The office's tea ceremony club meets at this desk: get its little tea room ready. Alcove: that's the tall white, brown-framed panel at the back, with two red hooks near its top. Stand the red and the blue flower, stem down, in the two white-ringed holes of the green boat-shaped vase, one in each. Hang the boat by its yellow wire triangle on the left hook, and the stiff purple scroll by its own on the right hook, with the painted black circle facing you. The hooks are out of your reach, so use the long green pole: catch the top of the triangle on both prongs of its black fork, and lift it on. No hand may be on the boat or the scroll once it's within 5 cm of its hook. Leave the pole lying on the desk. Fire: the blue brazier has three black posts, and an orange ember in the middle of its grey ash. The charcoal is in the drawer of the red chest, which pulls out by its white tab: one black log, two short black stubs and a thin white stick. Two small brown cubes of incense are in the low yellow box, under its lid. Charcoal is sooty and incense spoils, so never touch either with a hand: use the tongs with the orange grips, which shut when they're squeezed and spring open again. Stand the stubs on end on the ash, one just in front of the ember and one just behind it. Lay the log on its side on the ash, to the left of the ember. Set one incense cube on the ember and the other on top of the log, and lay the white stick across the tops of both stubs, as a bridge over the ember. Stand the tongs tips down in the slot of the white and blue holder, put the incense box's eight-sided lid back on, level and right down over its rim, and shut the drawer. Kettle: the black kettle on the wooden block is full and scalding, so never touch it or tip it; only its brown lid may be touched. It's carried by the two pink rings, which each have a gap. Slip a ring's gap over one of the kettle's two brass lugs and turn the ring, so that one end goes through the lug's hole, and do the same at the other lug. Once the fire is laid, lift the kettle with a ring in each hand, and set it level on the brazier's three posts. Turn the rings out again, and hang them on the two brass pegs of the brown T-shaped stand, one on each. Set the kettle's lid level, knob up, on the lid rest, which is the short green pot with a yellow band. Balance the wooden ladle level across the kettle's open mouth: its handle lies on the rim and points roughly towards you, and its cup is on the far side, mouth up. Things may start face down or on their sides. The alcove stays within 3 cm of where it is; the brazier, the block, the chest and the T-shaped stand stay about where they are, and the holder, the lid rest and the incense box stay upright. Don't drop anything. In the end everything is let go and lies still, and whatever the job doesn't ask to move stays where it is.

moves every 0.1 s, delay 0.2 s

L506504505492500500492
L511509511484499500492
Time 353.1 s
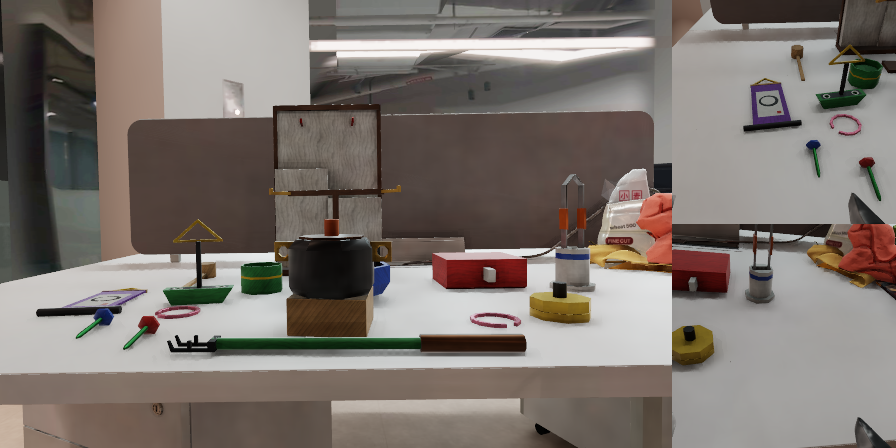C502 R580498318516525595599493485088 L422495323506522597600503494088

L512506514483498500487
L511503515484497500490
L512505515483497500486
L512507514482497500491
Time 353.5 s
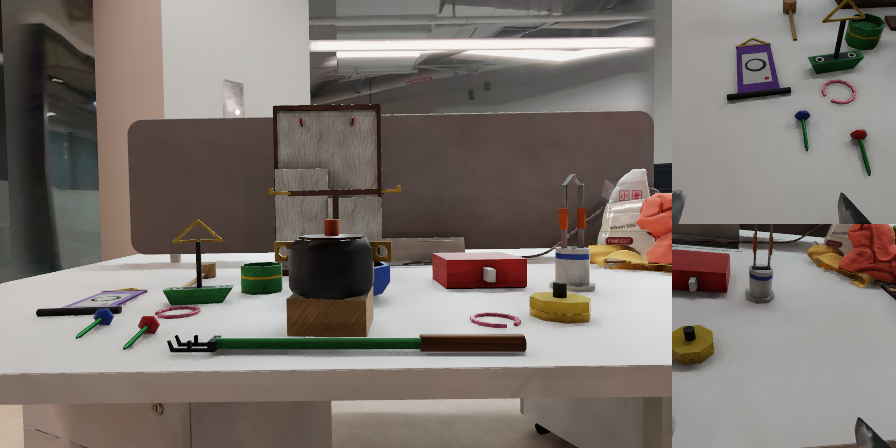C502 R580498318516525595599493485088 L427499326506544590600503492075

L512510513480498499487
L513511512480498499491
L514511511480498500486
L514511510480498500490
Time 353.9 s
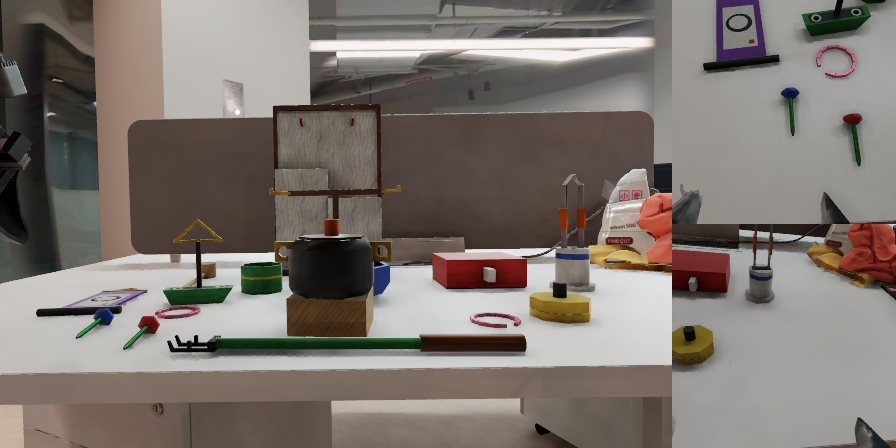C502 R580498318516525595599493485088 L432503332504565576600502493058

L512511509479498500487
L513512509479498500491
L514512508479499500488
L514512507478499500492
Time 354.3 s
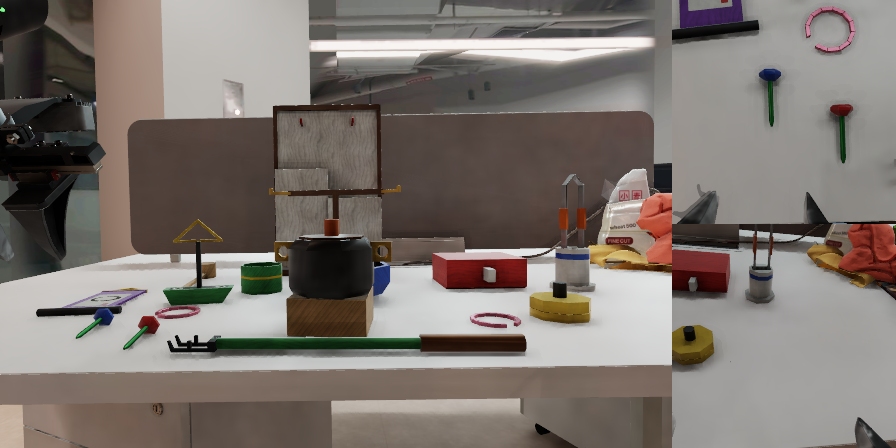C502 R580498318516525595599493485088 L437506338502583556600501495041

L514512506478499500492
L514512505478499500500
L513511504478499500500
L513510504478498500500
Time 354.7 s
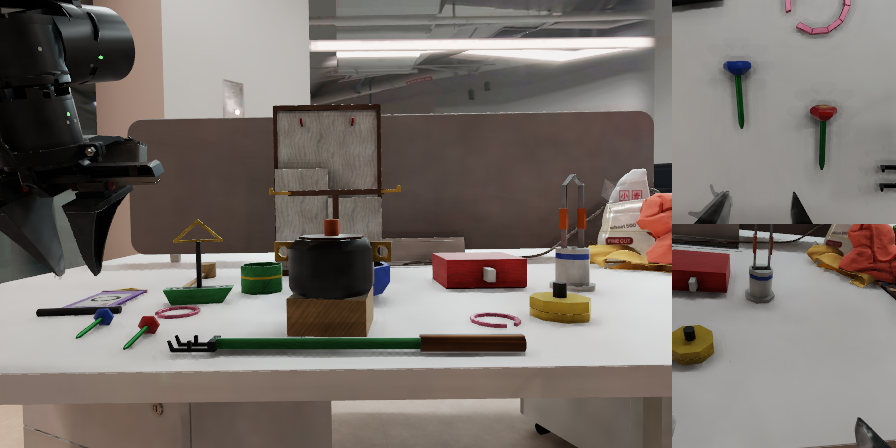C502 R580498318516525595599493485088 L443511343501595532600500496029

L507506499485499500500
L506505498486499501500
L507504501486499501500
L508506501486499500500
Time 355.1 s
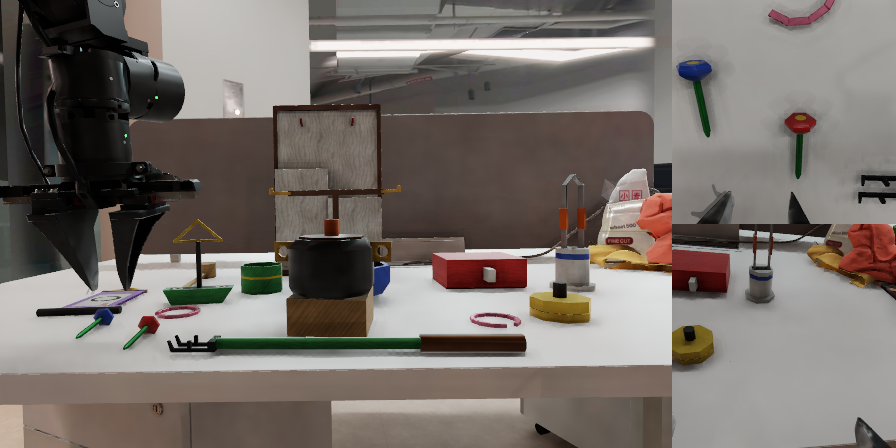C502 R580498318516525595599493485088 L448514346501599510600500497028

L504503496490499500500
L503502496491499500500
L503501498491499501500
L504502498490500501500
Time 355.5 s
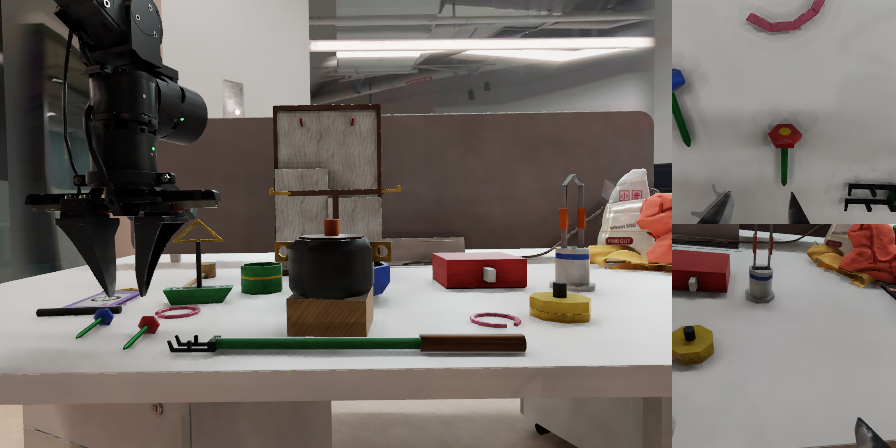C502 R580498318516525595599493485088 L450516348500600497600500498028

L504502497490500501500
L504502497490499500500
L503501496492499500500
L501499495495500500500
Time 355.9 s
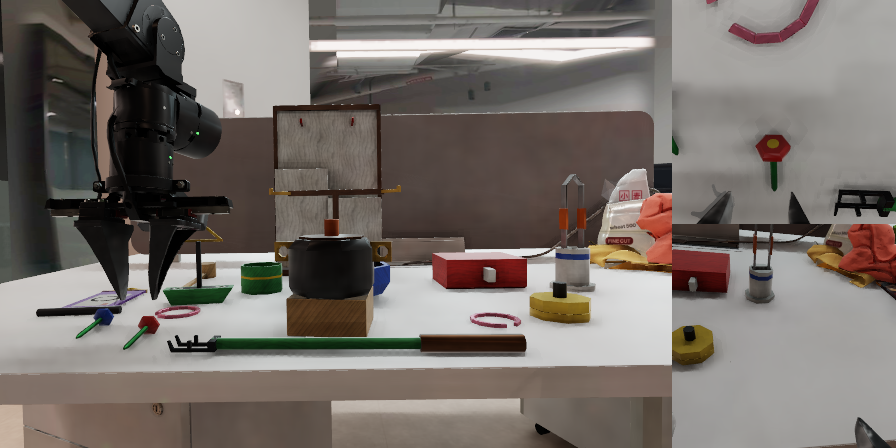C502 R580498318516525595599493485088 L452518350499599488600500498028

L499498495497500501500
L499498495
L499498495
L499498495
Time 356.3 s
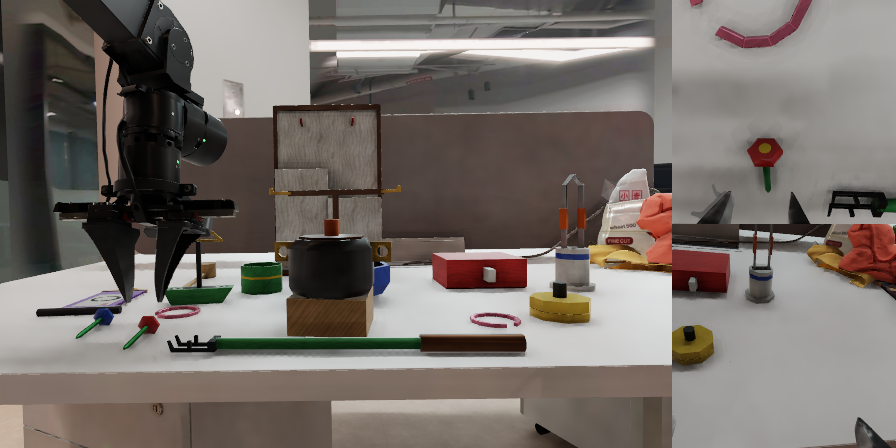C502 R580498318516525595599493485088 L453518350500599484600500499028

L500499497
hold
hold
hold
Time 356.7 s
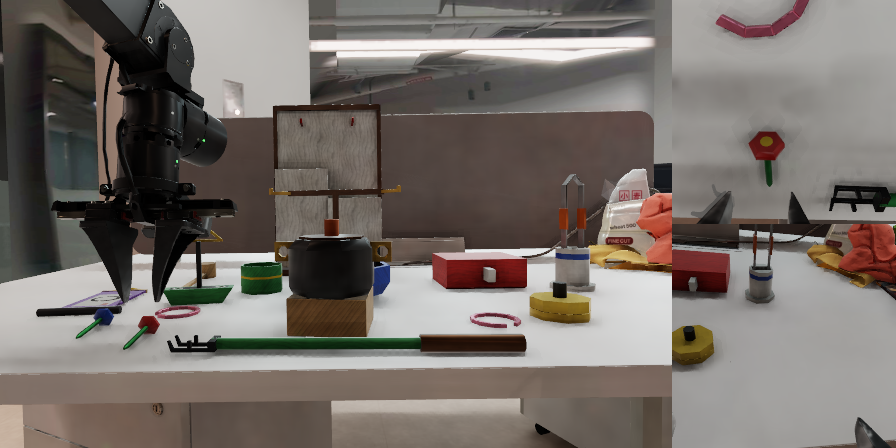C502 R580498318516525595599493485088 L453518349499598483600501499028

hold
L500507498
L500512497
L501514497
L502511499
L501509500
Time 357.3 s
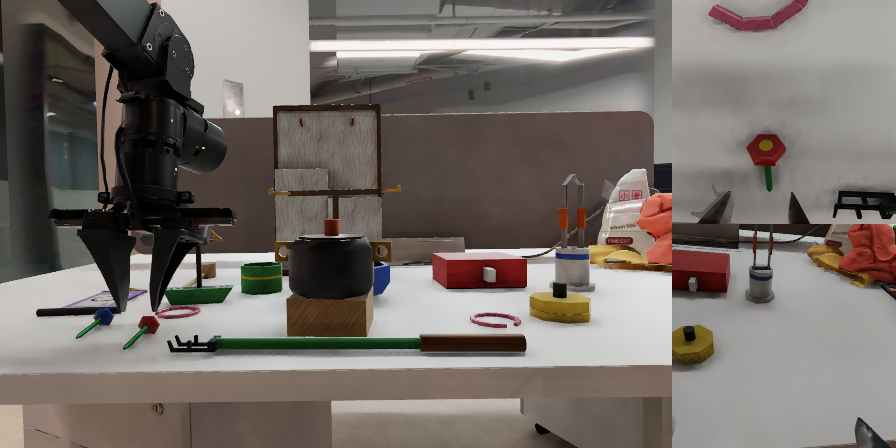C502 R580498318516525595599493485088 L453521348499598482600501499028

L500507500
L500507500
L500508500
L500509499
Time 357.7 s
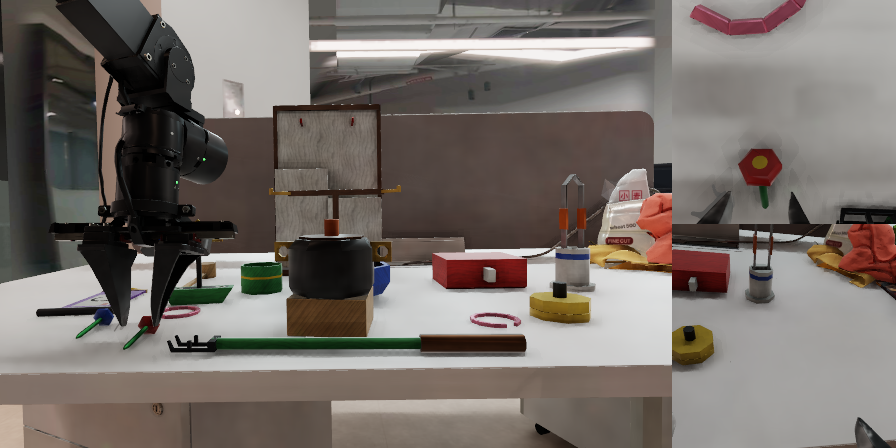C502 R580498318516525595599493485088 L453524348499598482600501499028

L500507499
L500504500
L500502501
hold
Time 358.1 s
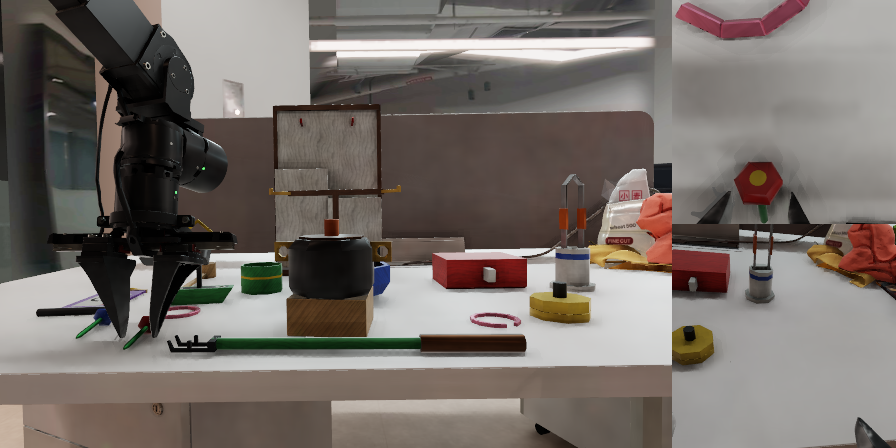C502 R580498318516525595599493485088 L453526347499598482600501499028

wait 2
L500501500
L500501500500500500473
L500501500500500500473
L500500500500500500487
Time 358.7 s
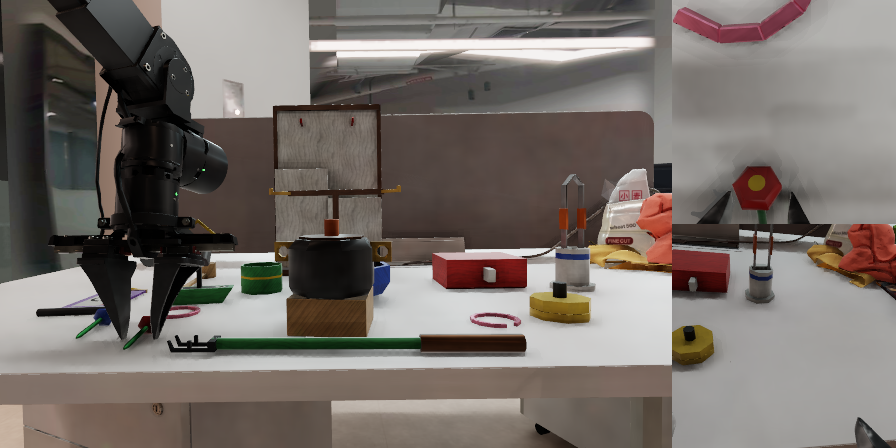C502 R580498318516525595599493485088 L453526347499598482600501499021

hold
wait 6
L500487502502500500498
L499475504505500500498
L498476510512500500498
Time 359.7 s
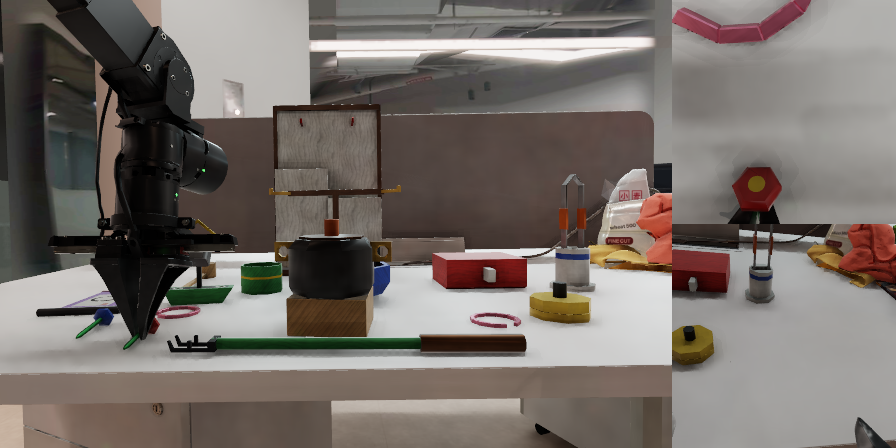C502 R580498318516525595599493485088 L453526347499598482600501499004

L498485515518499500498
L497494519521499500498
L498494522523499500498
L498493524524500500498
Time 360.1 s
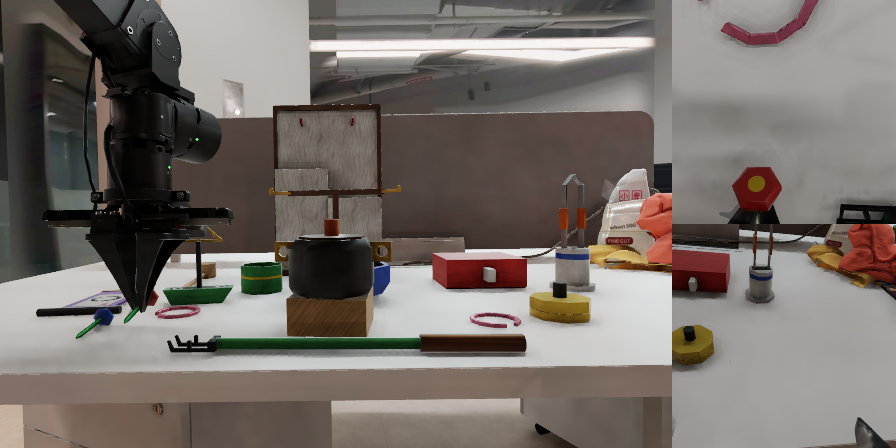C502 R580498318516525595599493485088 L452521350499600496600501499004

L499492525524500500498
L498492525523500500498
L498491525523500500498
L498490524523500500498
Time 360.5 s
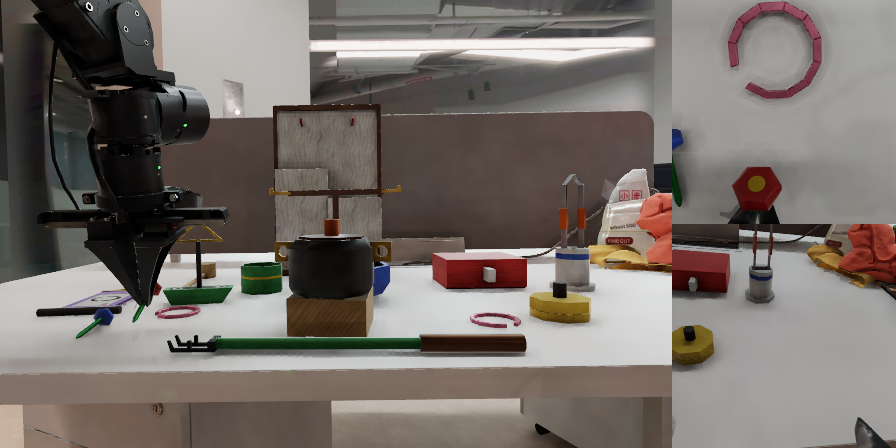C502 R580498318516525595599493485088 L451520356499597523600501500004

L499490523522500500498
L499489523521500500498
L499489522521499501498
L499488521520499500498
